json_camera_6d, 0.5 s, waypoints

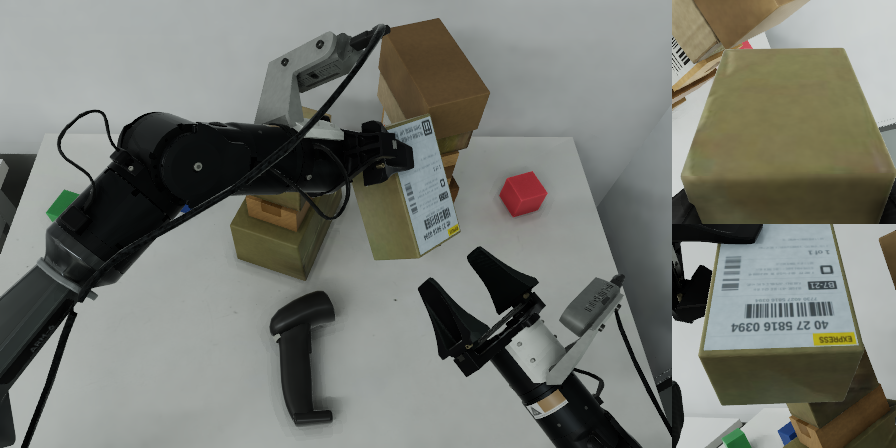R 125 55 564, -59 -77 25, 67 -29 69, 93. L 43 -60 548, 72 -5 69, 69 -10 -72, 57. Camera 779, 3 -55 -83
{"right": {"position": [0.125, 0.055, 0.564], "rotation": [0.453, -0.575, -0.681, 0.668, -0.287, 0.687], "gripper": 0.093}, "left": {"position": [0.043, -0.060, 0.548], "rotation": [-0.104, -0.994, 0.042, 0.686, -0.103, -0.721], "gripper": 0.057}}

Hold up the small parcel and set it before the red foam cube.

{"right": {"position": [0.112, 0.035, 0.564], "rotation": [0.441, -0.573, -0.691, 0.668, -0.304, 0.679], "gripper": 0.094}, "left": {"position": [0.043, -0.060, 0.549], "rotation": [-0.104, -0.994, 0.042, 0.685, -0.103, -0.721], "gripper": 0.017}}
